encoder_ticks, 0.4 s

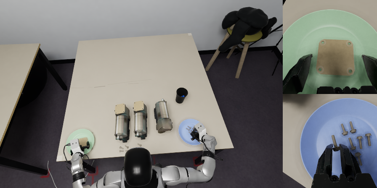R joints -3 -73 -6 22 37 22 60, 258 -350 58, 56 33 -76, 49 -87 -1, 10. L joints 16 59 33 -2 -55 41 -10, 254 386 37, 77 13 -63, 17 -98 1, 81. Camera -86 -8 1174, 52 -2 -85, -7 -100 -2
2008,1218,1976,2297,2469,2301,2728,10,2235,2723,2420,2021,1420,2514,1930,81

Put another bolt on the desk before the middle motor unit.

2234,1174,1833,1990,2562,2416,2611,0,2235,2723,2420,2021,1420,2514,1930,82
